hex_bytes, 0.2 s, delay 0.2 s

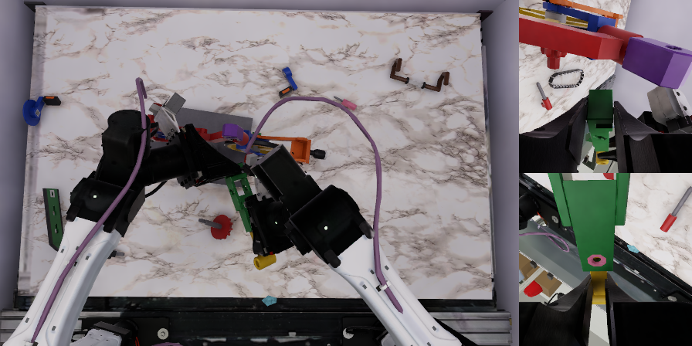R 8 645 -74, -46 87 -16, 82 49 30, 14. L -49 646 66, 82 49 30, 46 -87 17, 24. Camera 853, 1 100 8, 100 -1 0

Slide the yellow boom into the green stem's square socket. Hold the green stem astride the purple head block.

8017FA802800800800FFF800800800800800800FF9
